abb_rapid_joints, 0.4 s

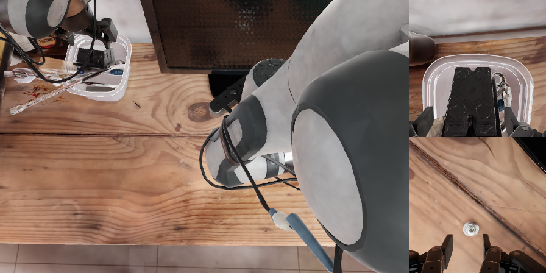R joints 17 29 0 -147 2 176 -26, 406 -165 61, 0 0 -100, 64 -77 0, 39. L joints 0 35 -6 -112 12 149 -10, 630 225 149, 7 4 -100, -8 -100 -5, 84. Camera 153 -60 884, 31 1 -95, 1 -100 0
T_ROB_R: MoveAbsJ [16.9,29.2,-0.5,-146.7,2.4,175.5,-26.4], vmax, fine, tool0;
T_ROB_R: g_MoveTo 38.8;
T_ROB_L: MoveAbsJ [0.5,34.7,-5.9,-111.8,11.7,149.3,-10.2], vmax, fine, tool0;
T_ROB_L: g_MoveTo 84.1;

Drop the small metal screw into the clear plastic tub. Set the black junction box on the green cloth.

T_ROB_R: MoveAbsJ [16.0,34.7,0.0,-144.7,2.3,179.2,-26.8], vmax, fine, tool0;
T_ROB_R: g_MoveTo 39.2;
T_ROB_L: MoveAbsJ [-0.1,38.2,-5.1,-110.4,12.2,151.7,-10.7], vmax, fine, tool0;
T_ROB_L: g_MoveTo 83.8;
